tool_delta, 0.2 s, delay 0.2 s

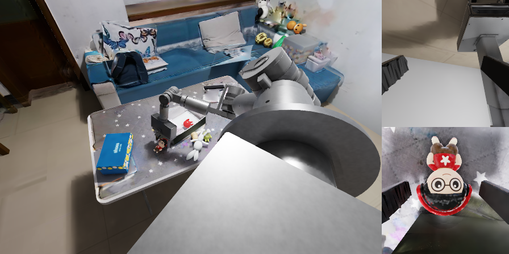R -178 877 660, -14 98 -16, -74 0 67, 89. L -701 757 -95, 58 68 -44, 61 0 80, 96. Base. Head -52 48. Camera 918, -1 75 66, 100 1 0

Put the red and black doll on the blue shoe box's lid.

R499500504500500500499 L500500500
